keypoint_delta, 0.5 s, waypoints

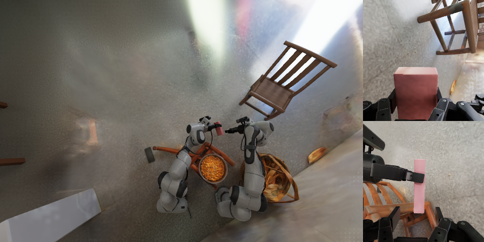R 321 1224 174, -62 78 4, 75 58 32, 63. L 249 1292 224, 79 60 16, 60 -80 5, 61. Camera 1601, -7 97 21, 100 8 0

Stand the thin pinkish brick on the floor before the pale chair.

R450564502496498500503503500 L501500499477532499524469503
